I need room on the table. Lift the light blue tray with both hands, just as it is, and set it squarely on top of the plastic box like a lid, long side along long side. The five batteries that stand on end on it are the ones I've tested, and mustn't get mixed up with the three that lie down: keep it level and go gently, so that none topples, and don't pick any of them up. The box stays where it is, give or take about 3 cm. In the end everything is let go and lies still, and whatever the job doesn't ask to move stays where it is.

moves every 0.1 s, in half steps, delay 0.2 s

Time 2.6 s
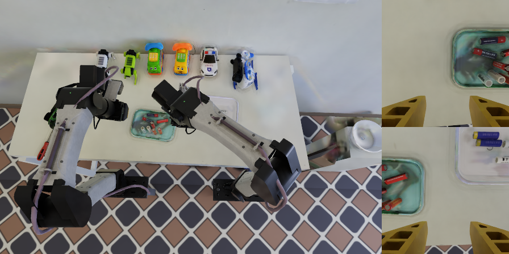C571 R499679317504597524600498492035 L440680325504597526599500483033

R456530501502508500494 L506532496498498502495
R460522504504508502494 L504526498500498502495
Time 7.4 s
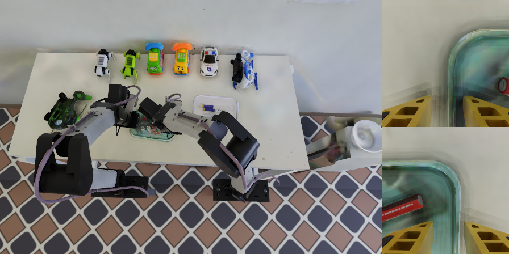C571 R486711322505597524599498486027 L443712329503597523599501483026

hold
hold
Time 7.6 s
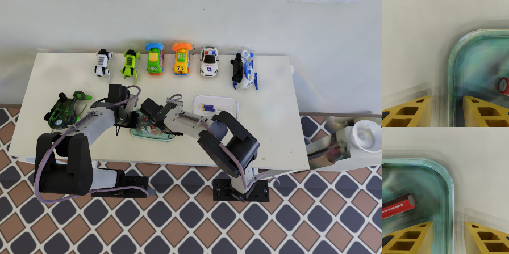C571 R487712322506597523599497487027 L443712329503597523599501483026

hold
hold
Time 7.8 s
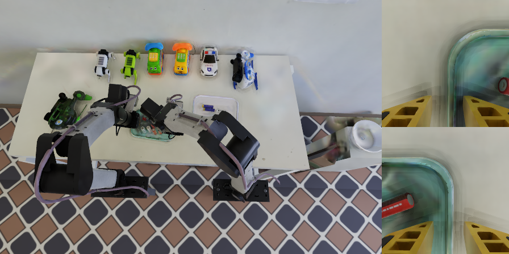C571 R487712322506597523599497487027 L443712329503597523599501483026

hold
hold
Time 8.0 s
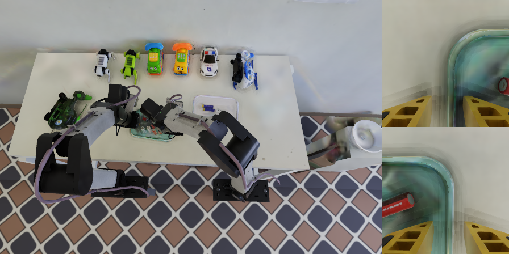C571 R487712321505597523599498487027 L443712329503597523599501483026

R500500500500500500483 L500498500500500500483
R500500502500500500483 L500498500500500500483
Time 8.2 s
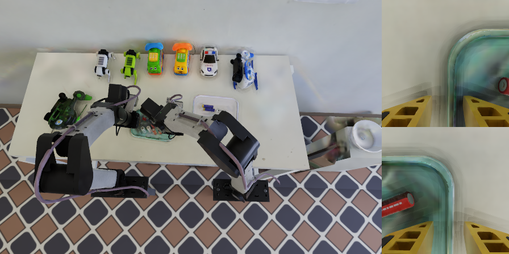C571 R487712321505597523599498487027 L443712329503597523599501483026

R500500502500500500492 L500498502500500500493
hold
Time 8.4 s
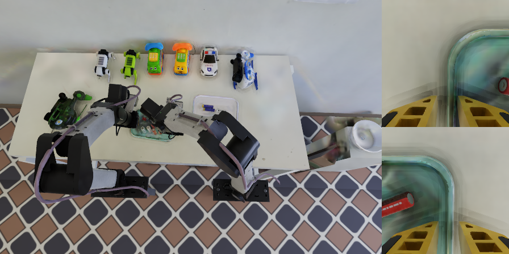C571 R487712321505597523599498487009 L443712329503597523598501483008

hold
hold
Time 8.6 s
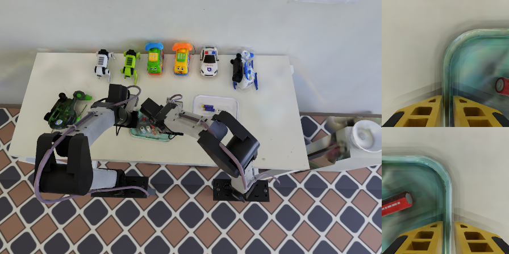C571 R487712321505597523599498487009 L443712329503597523598501483008

R502498500500500500492 L498498502500500500492
R500498502500500500492 L498498502500500500492
R502498500500500498494 L500498502500500500494
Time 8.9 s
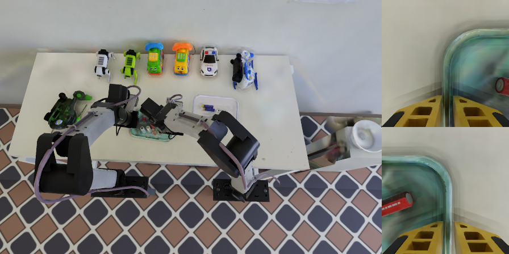C571 R486712321505597522599498487007 L443712329503597523598501483006

R502498500500500498494 L500498502500500500494
R500498502500500500494 L500498502500500500494
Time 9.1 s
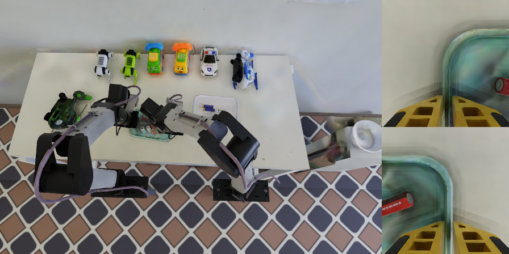C571 R486712321505597522599498487006 L443712329503597523598501483006

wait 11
R500492502 L500492500
R500484500 L500484500
R500464502 L500464502
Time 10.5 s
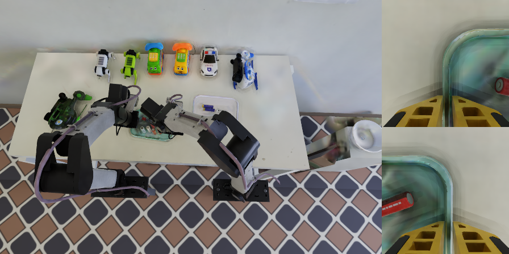C571 R486712321505597522599498487006 L443712329503597522598501483006

R500446504 L500446504
R508428508506500500494 L509426511508500500494
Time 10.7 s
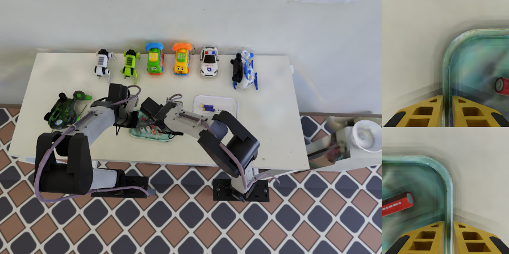C571 R486711320505598519599498487006 L443712328503598520599500483006

R517418513508500502495 L519414517510500499494
R539420516510500503495 L539416520512500499494
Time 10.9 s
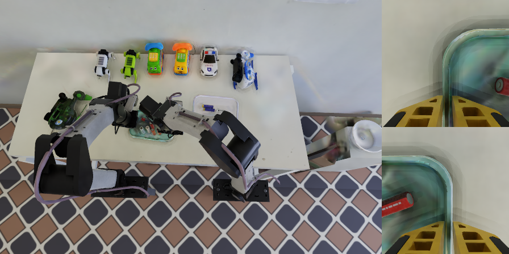C571 R486707320505598518599497488006 L443707327503598518599500483006

R557424517510500501495 L555422519512498499494
R573440516508498500495 L571438516510496499494
